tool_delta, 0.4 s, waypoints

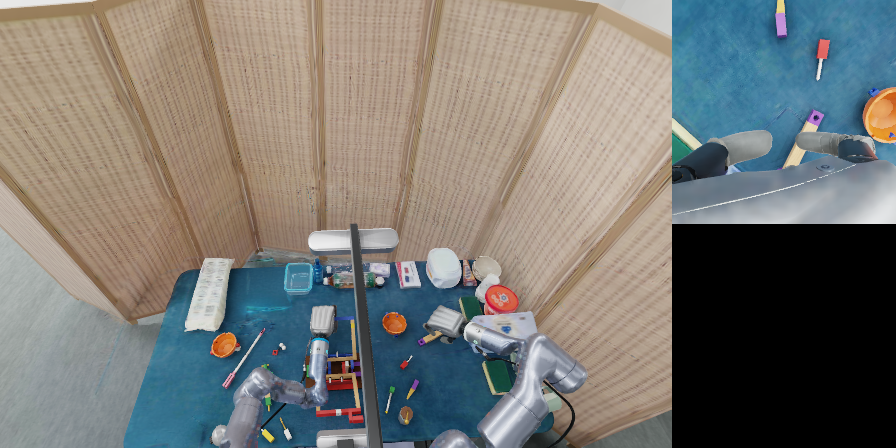R 340 1061 510, -5 99 -14, -77 5 64, 18, tips -10 101 114, -23 125 133, -28 81 85, -45 83 78, -63 85 73. L 2 1144 619, 48 77 42, -6 -45 89, 11, tips -6 95 114, 14 112 143, 16 84 79, 34 90 74, 51 88 66. Camera 1247, 0 72 69, 100 0 0

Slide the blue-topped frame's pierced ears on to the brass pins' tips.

R500500500500500500506t500500499i500499500 L507501496500500500489t500500500
